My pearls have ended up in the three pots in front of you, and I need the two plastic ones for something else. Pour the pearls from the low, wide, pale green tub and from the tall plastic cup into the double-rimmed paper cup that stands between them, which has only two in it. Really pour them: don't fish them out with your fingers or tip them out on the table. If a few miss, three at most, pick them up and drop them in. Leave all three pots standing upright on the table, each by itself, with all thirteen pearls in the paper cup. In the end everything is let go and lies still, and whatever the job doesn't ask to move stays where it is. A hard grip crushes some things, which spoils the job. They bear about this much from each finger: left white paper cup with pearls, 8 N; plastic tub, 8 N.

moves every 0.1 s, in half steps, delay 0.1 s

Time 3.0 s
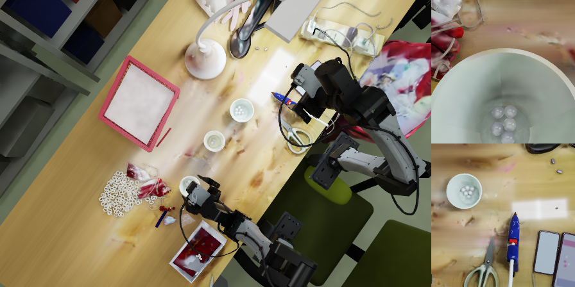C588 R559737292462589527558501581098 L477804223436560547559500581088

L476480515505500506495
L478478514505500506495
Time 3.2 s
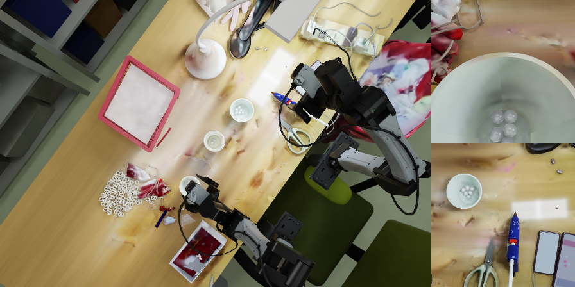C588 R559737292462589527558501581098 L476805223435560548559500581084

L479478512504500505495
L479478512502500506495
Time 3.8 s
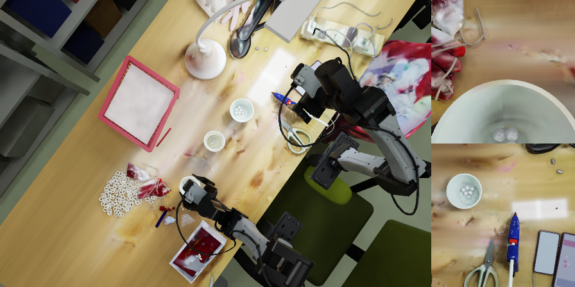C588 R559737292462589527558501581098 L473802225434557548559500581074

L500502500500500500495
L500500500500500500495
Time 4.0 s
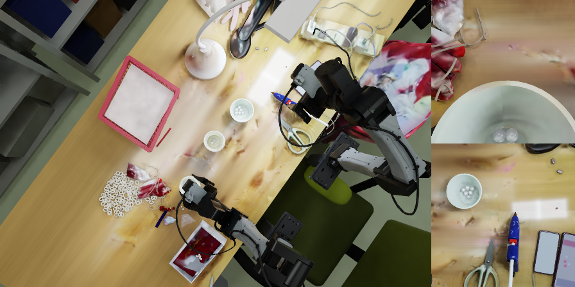C588 R559737292462589527558501581098 L473802225434557548559500581071

L498500501500500500495
hold
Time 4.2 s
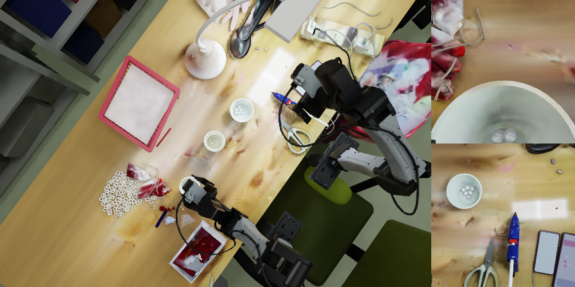C588 R559737292462589527558501581098 L473802225434557548559500581068

hold
hold
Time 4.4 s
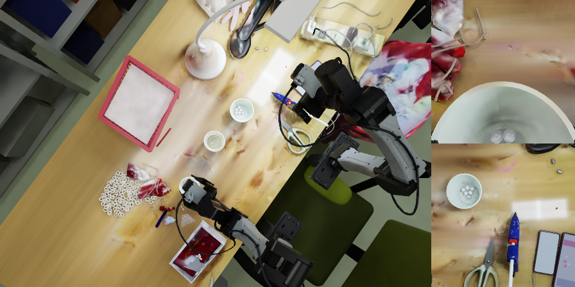C588 R559737292462589527558501581098 L473802225434557548559500581066

hold
L500490500502500503500
L500480500504500505500
L502458503505500511500
L504436509508502514500
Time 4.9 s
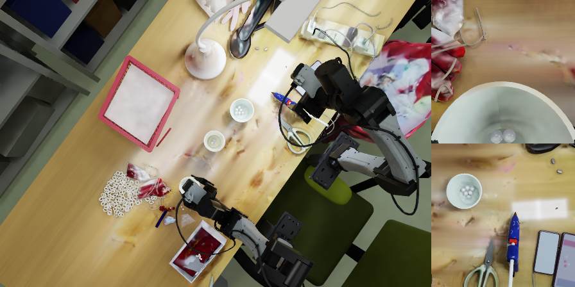C588 R559737292462589527558501581098 L473802225434557548559500581066

L509426523487512517500
L515432534466524517500
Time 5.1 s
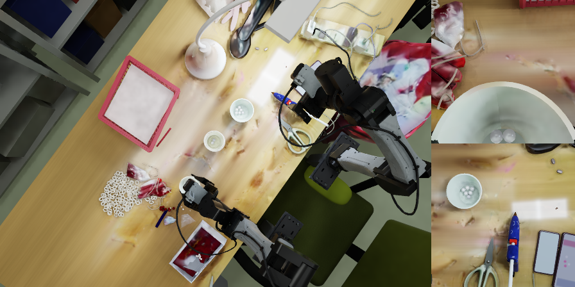C588 R559737292462589527558501581098 L474798226433556549560501580066

L511434549450532523500
L506432553442536529500
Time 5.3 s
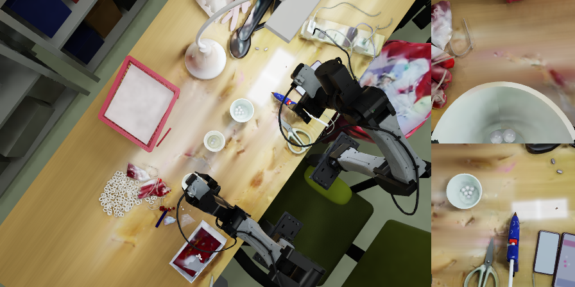C588 R559737292462589527558501581098 L477795229437561548565508575066

L507442554439536532500
L507448554439538532500
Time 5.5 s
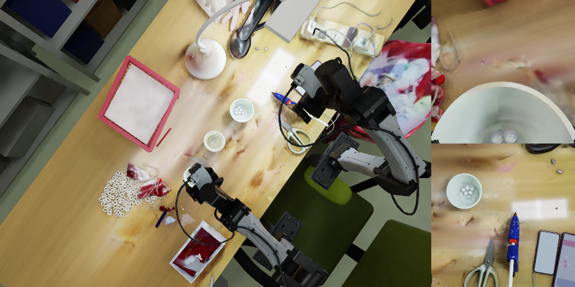C588 R559737292462589527558501581098 L479792235440566545573522565066

L508458556436538531500
L511472556435536529500
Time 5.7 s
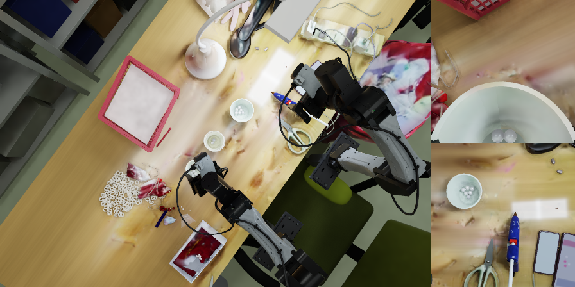C588 R559737292462589527558501581098 L480788240441569541577535553066

L508478549439532529500
L503480542447528529500
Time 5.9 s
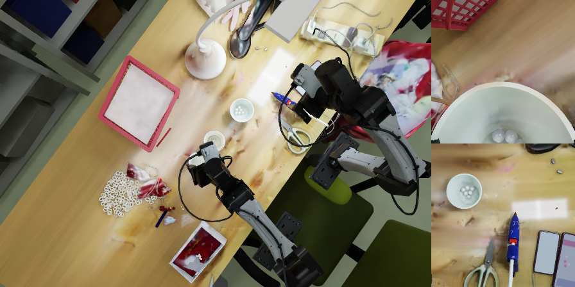C588 R559737292462589527558501581098 L483786246441573535580547537066

L496484525459522525500
L496488515468516521500
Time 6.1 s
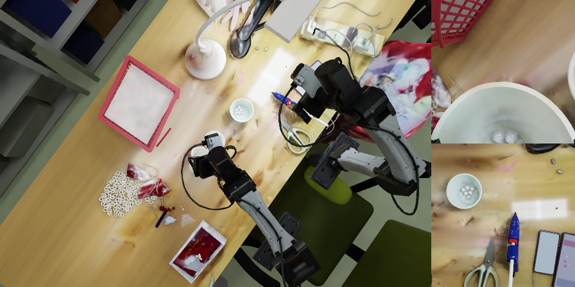C588 R559737292462589527558501581098 L484785250440574531580555524066

L494492502479510512500
L493492500489504508500
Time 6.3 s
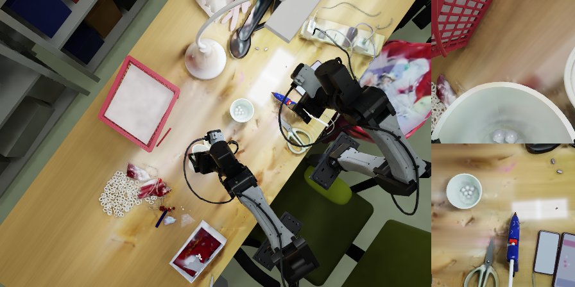C588 R559737292462589527558501581098 L484785251438573528578560517066

L493494497494502505500
L494496499495502504500
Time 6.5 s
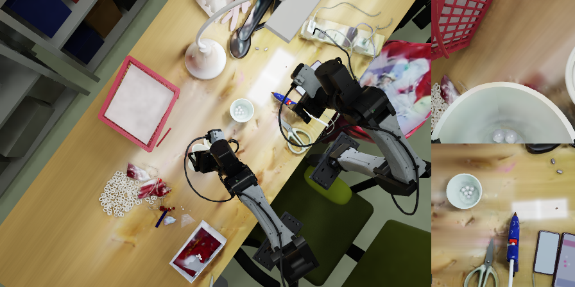C588 R559737292462589527558501581098 L484784251437573527578561515066

L496498498
L496498498
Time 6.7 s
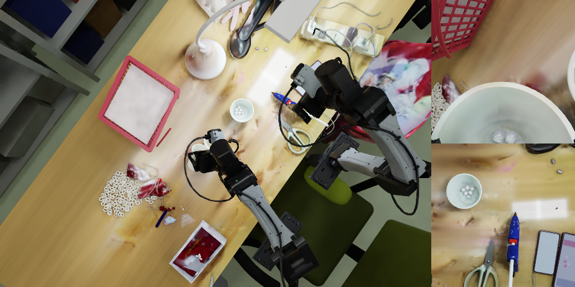C588 R559737292462589527558501581098 L483784251437573526577562514066

hold
hold
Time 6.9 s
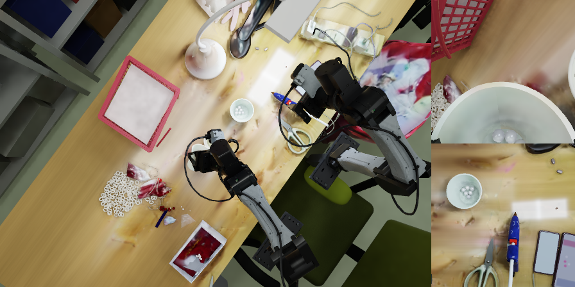C588 R559737292462589527558501581098 L483784251437573526577562513066

hold
hold
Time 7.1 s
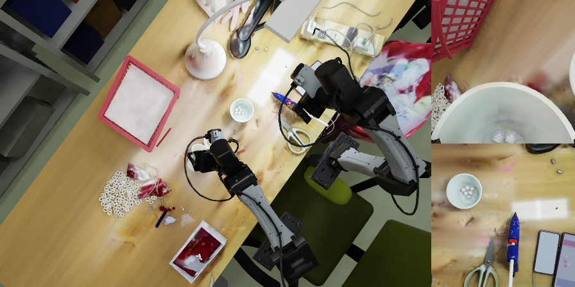C588 R559737292462589527558501581098 L483784251437573526577563513066

hold
L500500503487506507500
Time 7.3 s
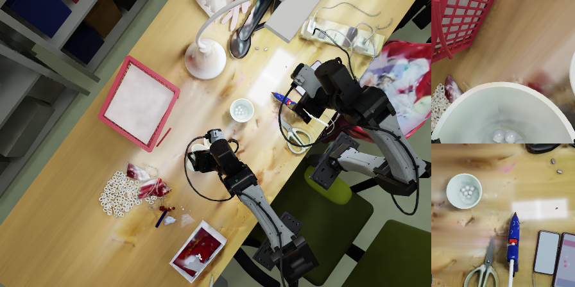C588 R559737292462589527558501581098 L483784251436573526577563512066

L499500506475514513500
L501500512459526522500
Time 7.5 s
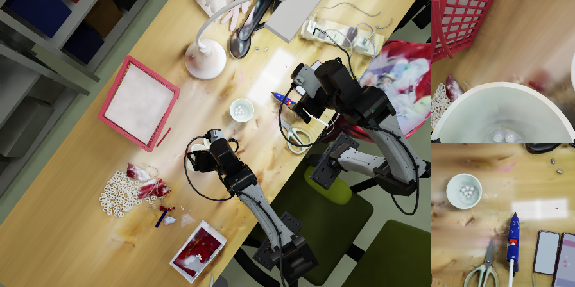C588 R559737292462589527558501581098 L483784251436573525576564509066

L502500513447532529500
L502498513441534535500
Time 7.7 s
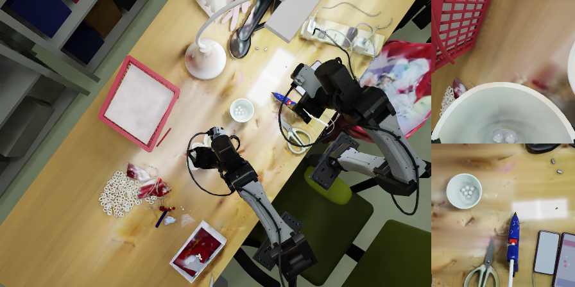C588 R559737292462589527558501581098 L483784253434572522573568498066

L500498510441534538500
L499496506445530537500
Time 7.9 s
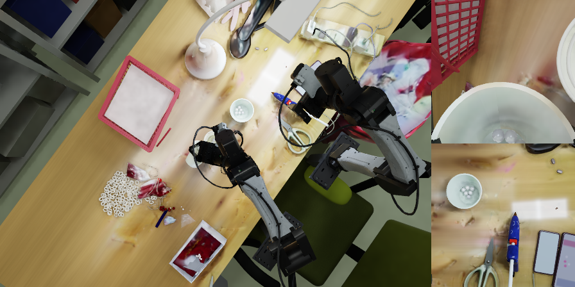C588 R559737292462589527558501581098 L484785254430569518566572481066

L497494502451526535500
L499496498458520530500
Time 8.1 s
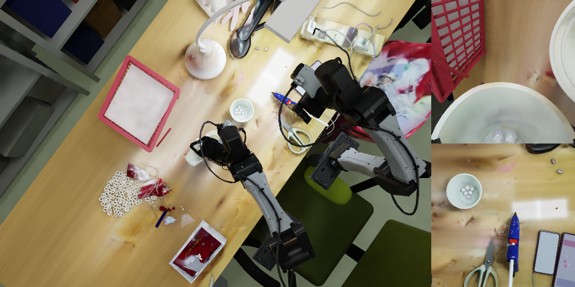C588 R559737292462589527558501581098 L484784256425565516557575466066

L503500493463518527500
L506508491466514522500
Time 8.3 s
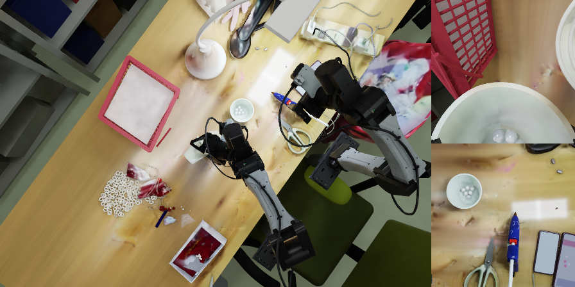C588 R559737292462589527558501581098 L483782257421559515549576457066

L508516487467512519500
L510524483469510515500
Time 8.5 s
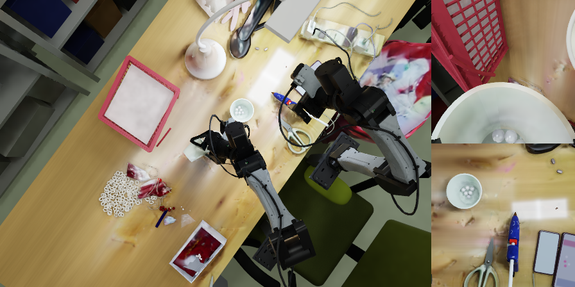C588 R559737292462589527558501581098 L483780258418555515542576451066

L509526481471508514500
L510524483472508513500
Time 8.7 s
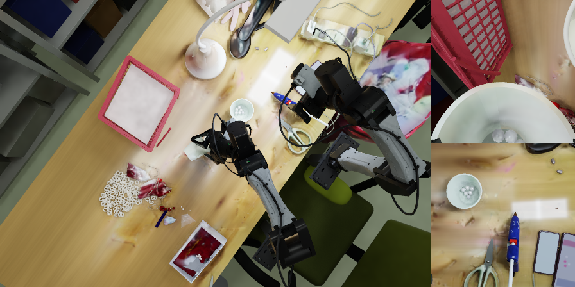C588 R559737292462589527558501581098 L483780259416552514537575446066

L510524483475508513500
L513524483475508513500
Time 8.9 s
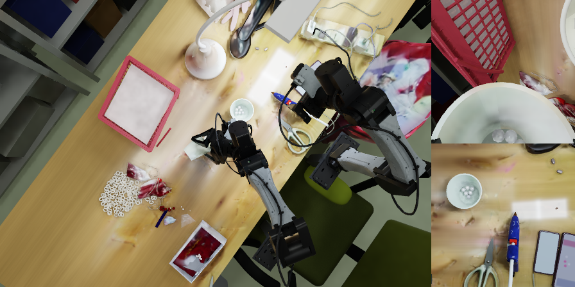C588 R559737292462589527558501581098 L483780259414549514533574442066

L512526482474506511500
L513524483475506513500
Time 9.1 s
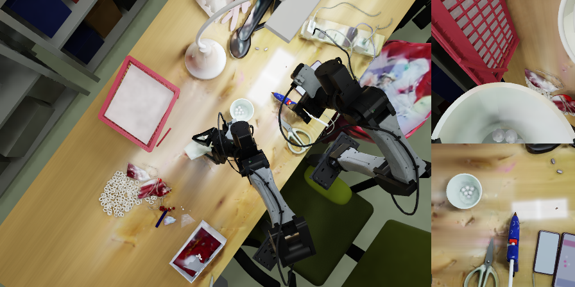C588 R559737292462589527558501581098 L484780259412546514529573438066

L511522485475508513500
L513524483473508514500
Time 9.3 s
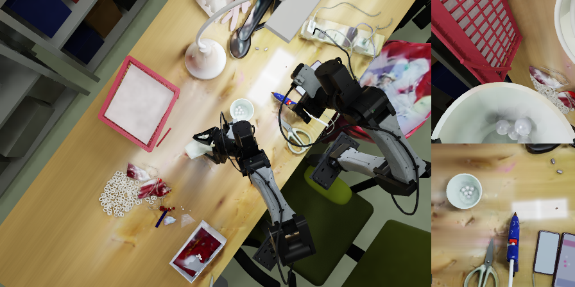C588 R559737292462589527558501581098 L484779260411543514525572436066

L512524482472508515500
L512526482474506511500
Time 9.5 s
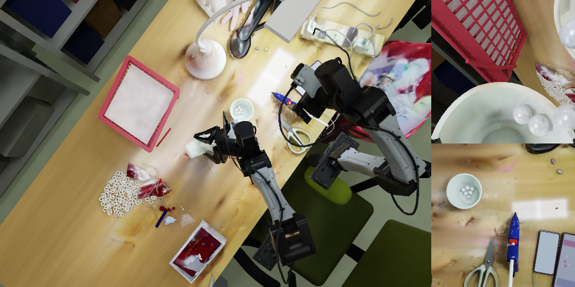C588 R559737292462589527558501581098 L484779260409539515520571433066

L512528479474504509500
L504520475491498494500
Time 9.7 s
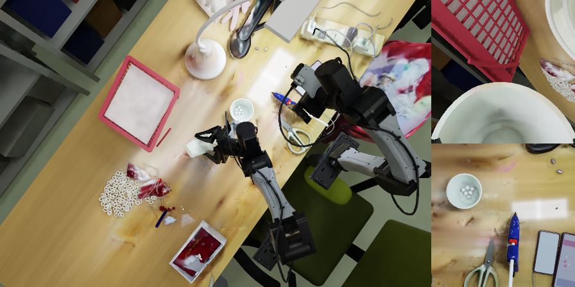C588 R559737292462589527558501581098 L485779260408537514516569429066

L501514470506492481500
L489500461534480461500
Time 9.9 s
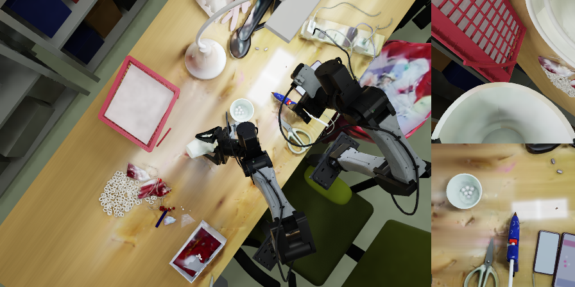C588 R559737292462589527558501581098 L485781258409539512517564425066

L474472464565468451500
L465452461593456448500
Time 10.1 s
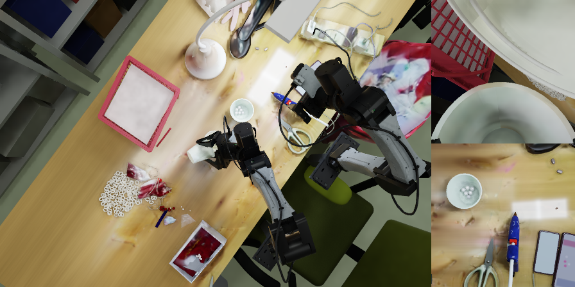C588 R559737292462589527558501581098 L485785253413549506528559425066

L468456462603452448500
L476480456603454448500
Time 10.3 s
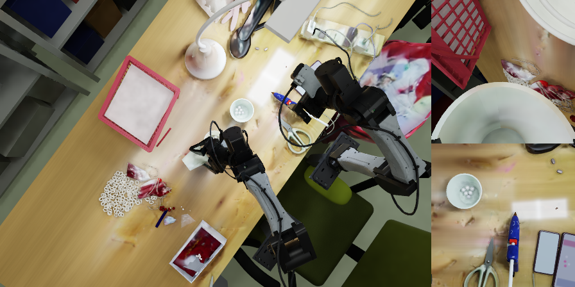C588 R559737292462589527558501581098 L481781249419558506544568442066

L479496454600454448500
L488510449599454449500
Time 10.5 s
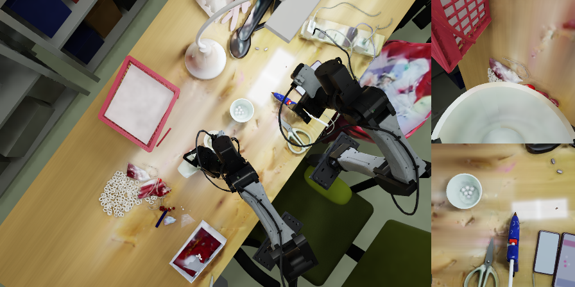C588 R559737292462589527558501581098 L477779245424564511558574466066

L499530444596454448500
R491522491502500503500 L506546447595454451500
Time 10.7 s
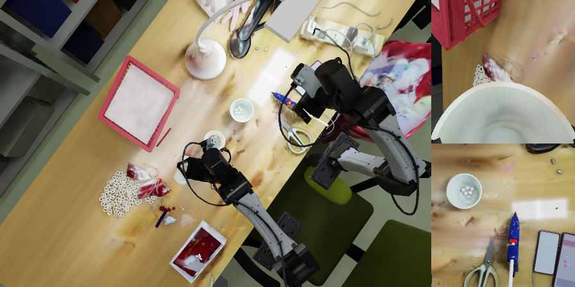C588 R559737292462589527558501581098 L474778239429568516568573492066

R483542483505500506500 L509550451595454454500
R470584462509500513500 L516552457594454457500
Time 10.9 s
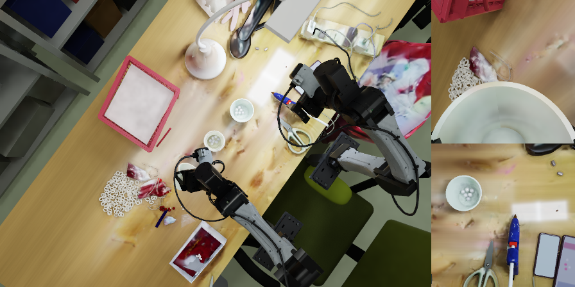C588 R558740293461588527558501582098 L472781234432570524574565517066

R462606451514504519500 L518554460594454457500
R461628446514508522500 L522562469596454458500
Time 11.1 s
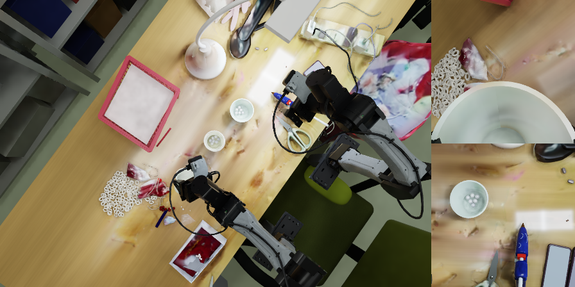C588 R553747290455584529555500583098 L471784230434568531574553541066

R462634454514512522500 L526566474595452461500
R463640465514514522500 L530572481583458465500
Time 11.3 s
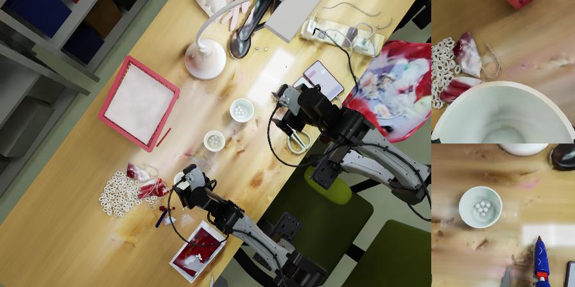C588 R548758285448579533553500585098 L470787228432563539570537561066

R463642472516514523500 L532580482570466464500
R468630486516516523500 L528584485544478468500
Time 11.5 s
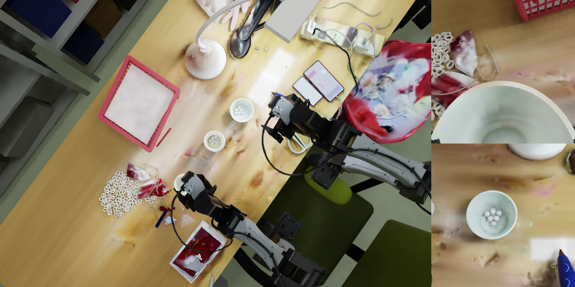C588 R543770282441572537553501585098 L470790227430555545564520574066

R474620494515516521500 L528580485525488472500
R484592504513514515500 L526558489513496481500
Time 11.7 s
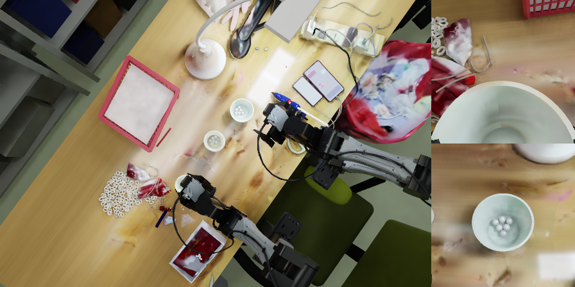C588 R538781280435563541554501584098 L470796227430555547560509579066

R492580506510512507500 L523542488509498486500
R500544507507510503500 L522532489506500488500
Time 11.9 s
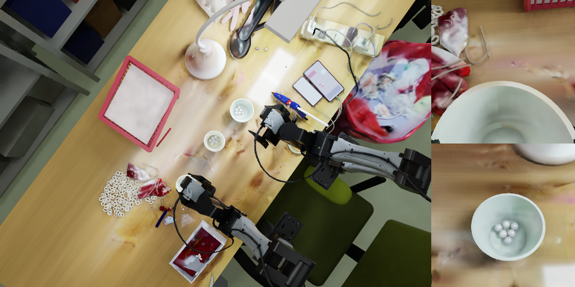C588 R535788280432558545556501583098 L471799227431555547559505580066

R505522504502508499500 L522526489505500489500
R505502504500506500500 L522522489503500490500
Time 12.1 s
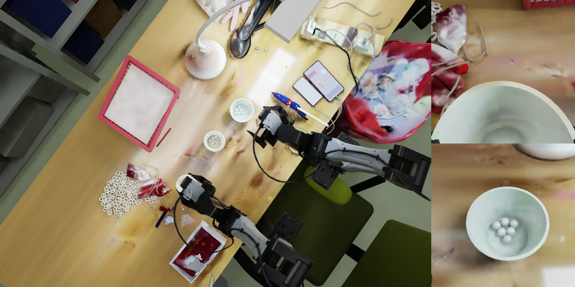C588 R535792280433558546557500582098 L471800227431555547559504581066

R502496503 L521522488503500490500
R501496502 L521522488503500490500
